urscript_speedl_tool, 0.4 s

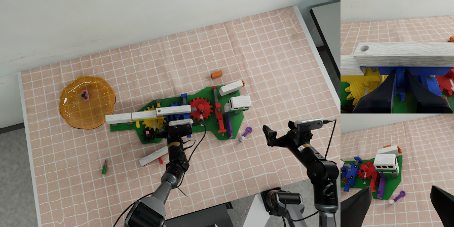R 374 920 197, -23 68 69, 97 13 19, 90. L 8 1076 262, -9 48 87, 100 0 10, 12. Camera 1180, 0 97 26, 100 0 0

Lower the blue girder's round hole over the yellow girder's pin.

speedl(in_tool([0.000, 0.000, 0.000, 0.00, 0.00, 0.00]), a=5) # right
rq_move(29) # right
speedl(in_tool([-0.010, 0.000, 0.006, 0.00, 0.00, 0.00]), a=5) # left
rq_move(255) # left
